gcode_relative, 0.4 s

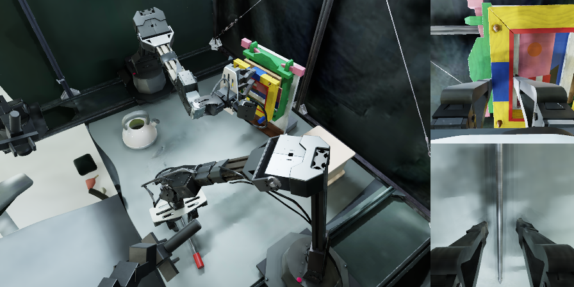R -197 -177 12, -1 -3 -100, -99 16 0, 32. L 170 5 277, 99 15 -3, -3 0 -100, 25. Camera -311 -529 794, 35 55 -76, 84 -55 -1

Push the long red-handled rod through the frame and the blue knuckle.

T1 G91 G1 X0.2 Y0.0 Z-0.1 A0.0 B0.2 C-0.1 S0.0
T2 G91 G1 X-0.7 Y0.2 Z1.0 A-0.2 B-0.1 C-0.1 S0.0
